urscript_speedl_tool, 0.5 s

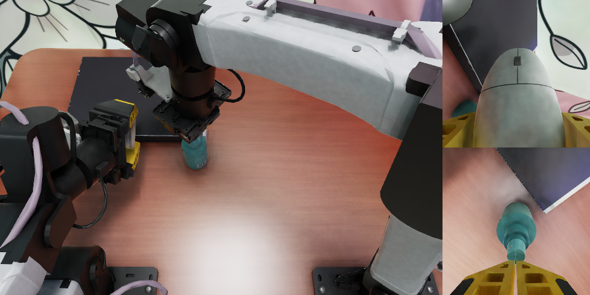R -51 448 268, -8 99 7, 62 0 78, 0. L -156 452 268, 34 50 80, 11 -86 49, 60. Camera 581, -1 89 46, 100 1 0

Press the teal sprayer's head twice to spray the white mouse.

speedl(in_tool([0.006, 0.002, -0.039, 0.00, 0.00, 0.00]), a=5) # right
rq_move(255) # right
speedl(in_tool([-0.005, -0.016, 0.004, 0.14, 0.01, 0.72]), a=5) # left
rq_move(109) # left
